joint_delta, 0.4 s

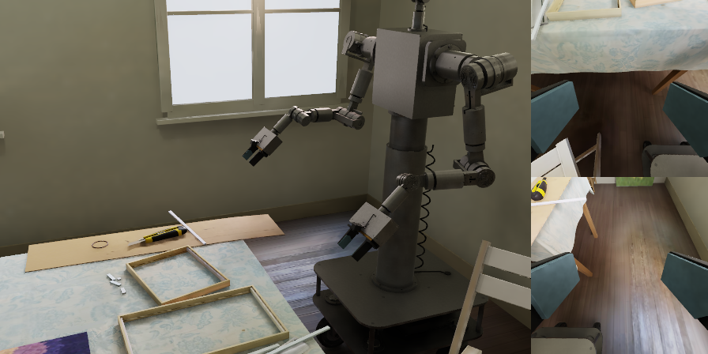R joints 110 -89 71 78 -9 -52 -157, 532 -396 135, 73 1 -68, 1 -100 0, 82. L joints -78 -89 107 -99 22 44 -24, 469 407 82, 73 2 -69, 0 -100 -3, 82. Torso joints 119. Base. Camera 1218 1722 864, -32 -88 -34, -94 34 0

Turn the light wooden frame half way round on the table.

B520494500
